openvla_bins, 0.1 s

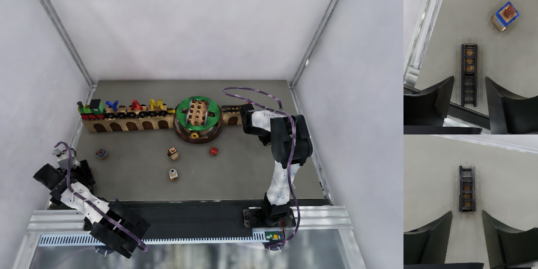R 332 10 1013, 84 12 53, 22 81 -54, 51. L -477 177 876, -25 -18 95, 94 -30 19, 52. Camera 902, 2 -54 -84

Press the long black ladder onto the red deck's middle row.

128 128 127 128 129 127 156 126 127 131 129 127 128 157
